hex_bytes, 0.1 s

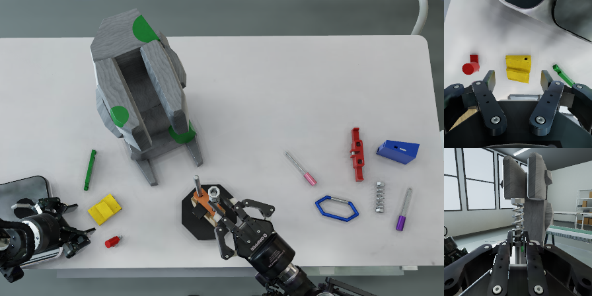R -8 894 155, -70 -18 69, 70 1 71, 19. L -317 1123 153, 38 87 31, -63 0 78, 66. Camera 1183, 0 96 28, 100 0 0

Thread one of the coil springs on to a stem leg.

7568027E0800800800FFF8008008008008008003D9
